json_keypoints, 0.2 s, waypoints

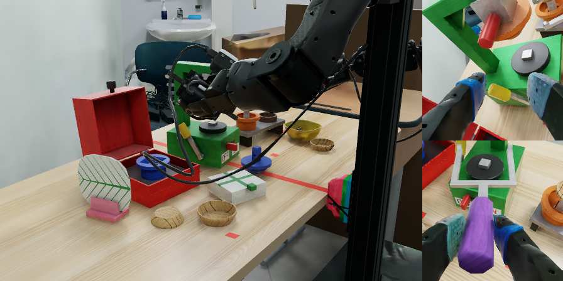R 265 -94 184, 82 44 -38, 47 -88 -1, 20. L 353 100 203, 54 -81 -23, -76 -36 -54, 32. Camera -266 912 470, 56 -75 -34, -80 -60 -1
{"right": {"points": [167.6, -147.1, 228.7, 256.1, -76.8, 183.9, 274.8, -111.8, 183.3]}, "left": {"points": [287.5, 196.5, 230.4, 332.7, 90.1, 188.9, 372.7, 109.0, 217.1]}}

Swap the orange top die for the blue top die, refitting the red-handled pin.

{"right": {"points": [169.1, -146.5, 231.1, 262.2, -84.4, 186.6, 271.7, -102.0, 186.5]}, "left": {"points": [308.4, 197.3, 232.4, 345.8, 88.3, 190.2, 385.2, 102.3, 220.6]}}
